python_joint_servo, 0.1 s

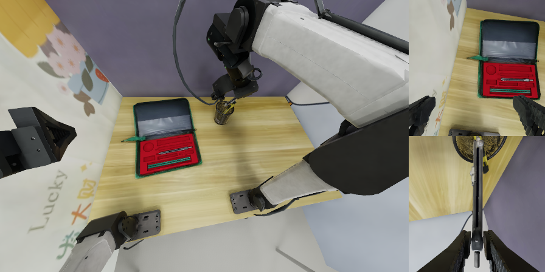R joints 19 100 99 -80 39 -75, 358 -221 244, 31 -57 -77, 95 11 30, 13. L joints 5 52 85 -85 0 -1, 176 247 334, 61 6 -79, 10 -100 0, 81. Camera 53 13 518, 44 -17 -88, -18 -98 9
right.servo_j([0.325, 1.750, 1.726, -1.401, 0.689, -1.307])
right.gripper.move(0.013)
left.servo_j([0.083, 0.903, 1.487, -1.489, -0.005, -0.013])
left.gripper.move(0.081)

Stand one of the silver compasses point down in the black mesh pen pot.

right.servo_j([0.308, 1.771, 1.687, -1.362, 0.749, -1.329])
right.gripper.move(0.006)
